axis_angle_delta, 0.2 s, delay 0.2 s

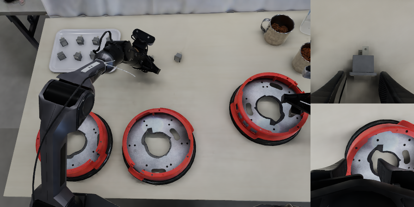R 280 -349 129, 0 2 -100, 21 98 2, 54. L 506 119 18, 38 -24 -90, -54 -84 0, 36. Camera 0 1 853, 38 8 -92, 6 -100 -7

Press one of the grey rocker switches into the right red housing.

right position: 0.5 -1.8 -0.6; rotation: -0.04 0.05 -1.00 20.0; gripper: 5.5
left position: 0.0 0.0 0.0; rotation: 0.18 0.95 -0.24 0.1; gripper: 3.6
